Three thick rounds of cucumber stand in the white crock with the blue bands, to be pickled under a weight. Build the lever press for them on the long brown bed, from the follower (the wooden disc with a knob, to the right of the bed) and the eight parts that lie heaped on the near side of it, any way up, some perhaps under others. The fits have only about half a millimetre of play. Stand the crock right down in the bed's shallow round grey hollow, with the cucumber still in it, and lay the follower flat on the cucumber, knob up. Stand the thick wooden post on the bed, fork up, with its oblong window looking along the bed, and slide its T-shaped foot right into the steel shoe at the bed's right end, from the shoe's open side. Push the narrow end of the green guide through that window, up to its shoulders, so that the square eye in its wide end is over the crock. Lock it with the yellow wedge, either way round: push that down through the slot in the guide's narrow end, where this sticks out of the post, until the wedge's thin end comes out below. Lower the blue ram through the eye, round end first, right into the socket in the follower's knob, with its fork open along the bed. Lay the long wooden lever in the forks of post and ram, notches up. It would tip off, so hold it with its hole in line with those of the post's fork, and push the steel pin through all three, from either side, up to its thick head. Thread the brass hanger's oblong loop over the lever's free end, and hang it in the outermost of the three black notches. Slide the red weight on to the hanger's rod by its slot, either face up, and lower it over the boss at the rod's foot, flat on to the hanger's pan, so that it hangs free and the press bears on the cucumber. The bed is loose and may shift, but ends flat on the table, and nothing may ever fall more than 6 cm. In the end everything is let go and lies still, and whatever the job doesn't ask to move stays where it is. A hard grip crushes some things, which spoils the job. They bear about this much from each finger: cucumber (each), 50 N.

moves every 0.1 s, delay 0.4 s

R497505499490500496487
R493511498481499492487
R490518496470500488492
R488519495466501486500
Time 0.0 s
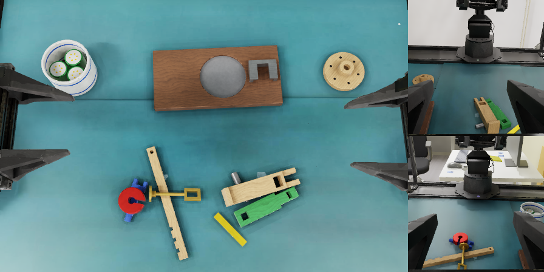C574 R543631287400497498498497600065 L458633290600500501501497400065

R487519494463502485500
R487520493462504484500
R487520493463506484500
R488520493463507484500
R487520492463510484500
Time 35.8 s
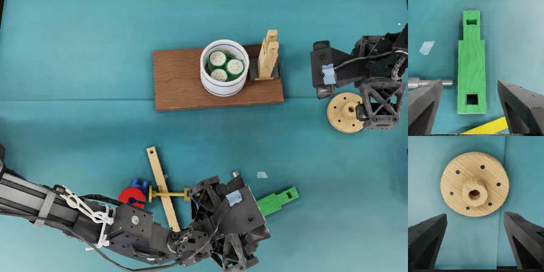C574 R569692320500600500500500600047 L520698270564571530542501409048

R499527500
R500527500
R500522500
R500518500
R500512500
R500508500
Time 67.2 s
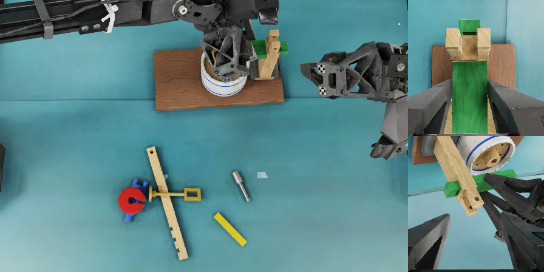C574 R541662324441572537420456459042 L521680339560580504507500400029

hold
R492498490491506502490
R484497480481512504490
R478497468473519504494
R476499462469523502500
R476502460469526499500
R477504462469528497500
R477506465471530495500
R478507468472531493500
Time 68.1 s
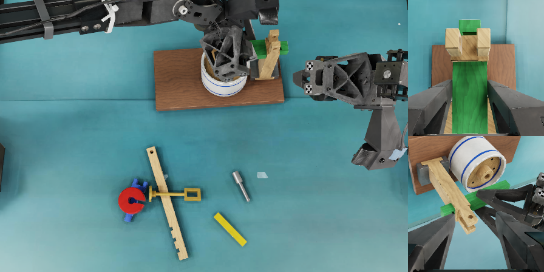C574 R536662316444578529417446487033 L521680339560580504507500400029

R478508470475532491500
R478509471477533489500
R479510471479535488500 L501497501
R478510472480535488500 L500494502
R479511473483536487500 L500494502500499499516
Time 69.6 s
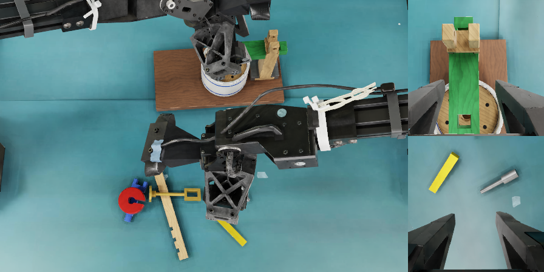C574 R509682279507599486525512596033 L517673337560580503506499400044

R493515493499514493500 L493495505
R497507496499507498500 L495496504
R498501498 L497498502
R498495499
R500494500
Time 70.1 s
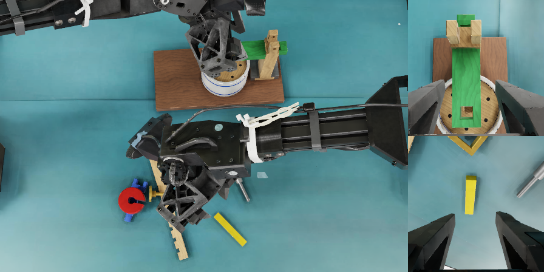C574 R503694273525594476568501573033 L516671338560580503507499400044

R501493501
R501493500
R501493500
R501493501
R500492501
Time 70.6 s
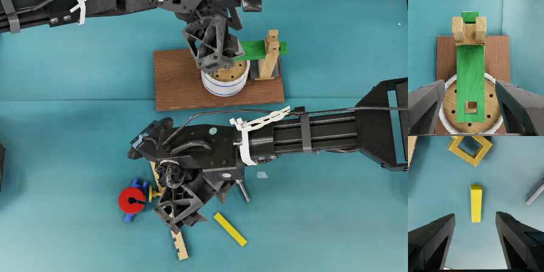C574 R503697272525593474571500570033 L515671338560580504507499400044

R500493500
R499492500
R499494500
R499496500
R500498501
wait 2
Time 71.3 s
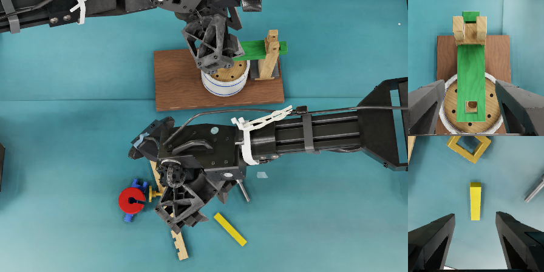C574 R503696272525593474571500570033 L515671338560580504507499400044

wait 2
R502510498
R504520495
R506525493
R507528491
R507526491
R506524492
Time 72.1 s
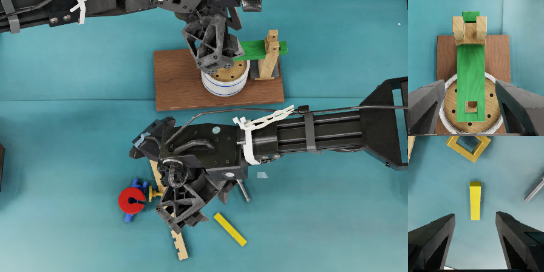C574 R503697272524594474572501570033 L515671338560580504507499400044

R506520494
R505517496
R504514496
R504512497
R504511497
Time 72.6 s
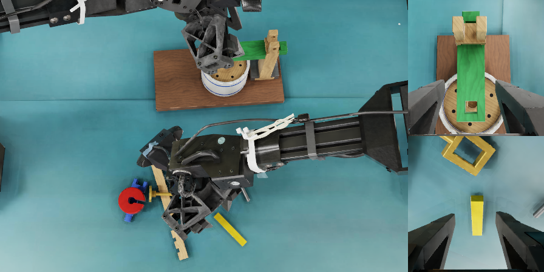C574 R505704269522594474572502570033 L515671338560580504507499400044

R504511497
R504511497
R504511497
R502508498
R501504499
hold
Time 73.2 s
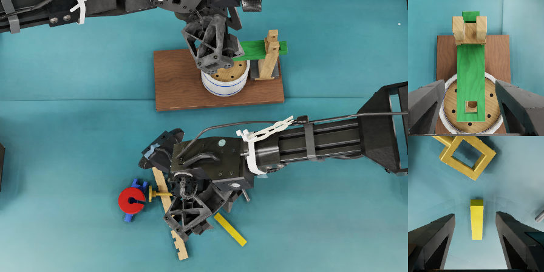C574 R505706269522594474572502570033 L515671338560580504507499400044

hold
hold
hold
R500500500501500500467
R500500500500500500467
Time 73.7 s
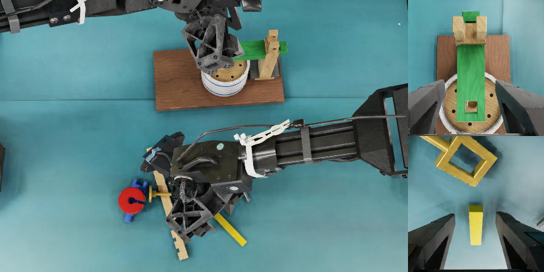C574 R506708268524594474571501570033 L515671338560580504507499400044

R500500500500500500482
R499500500500500500490
R500501501500500500490
R500500500500500500490
R499490501
R499479501
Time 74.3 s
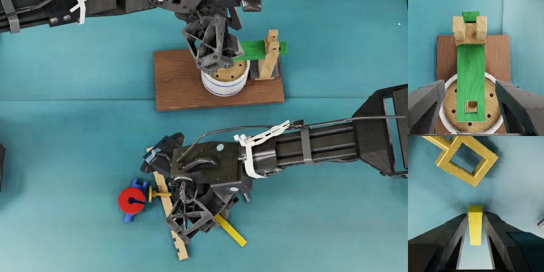C574 R506708268524594474571501570011 L515671338560580504507499400044

R498468501
R496459501
R494466501500501504490
R495478501500501504490
R495486502500501503490
R495488502
R495488502500501503490
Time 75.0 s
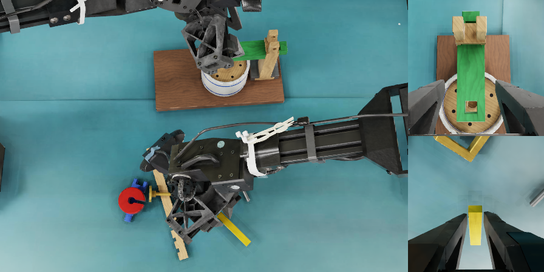C574 R507701268527593474571499571011 L515671338560580504507499400044

R495489502500501503490
R496491502
R497494501
R498497501
hold
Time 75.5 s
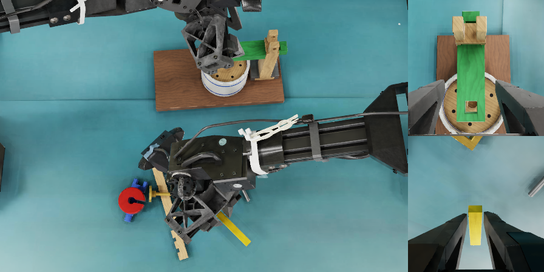C574 R507699268526593474571499571011 L515671338560580504507499400044

hold
hold
hold
hold
hold
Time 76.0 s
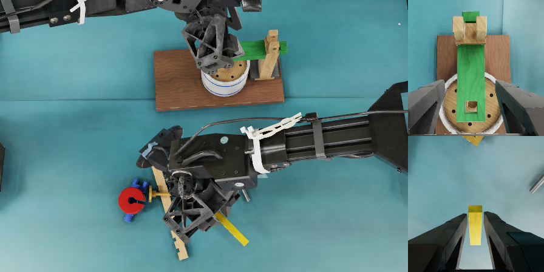C574 R506697268524593474571501570011 L515671338560580504507499400044

R506497507508499506490
R511495514515497512490
R516489524522494519490
R518485528526491524490
R518481533526489529490
R518480537525487531490
R519479544522486533490
R519477547520485534490
R521476550516485534490
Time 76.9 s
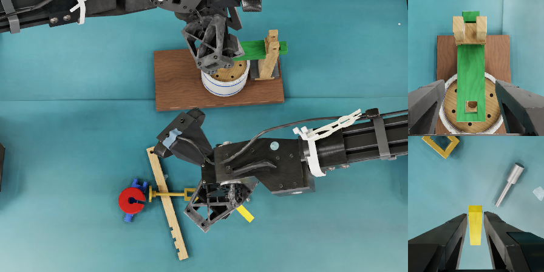C574 R509691277503600498568500573011 L515671338560580504507499400044

R522475552514484533490
R525474552512483531490
R526475551511482529490
R527473552511484526490
R526472552511485523490
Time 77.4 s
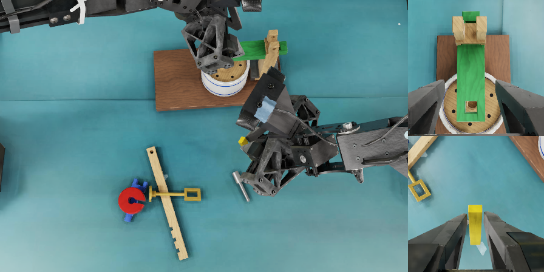C574 R516674299442578524549510587011 L515671338560580504507499400044

R524474551509482515490
R522475551507479509490
R520489544505478501490 L503503494506499505500
R520503538504478496490 L507504488510497509500
R512524521500485494490 L511501481519495511500
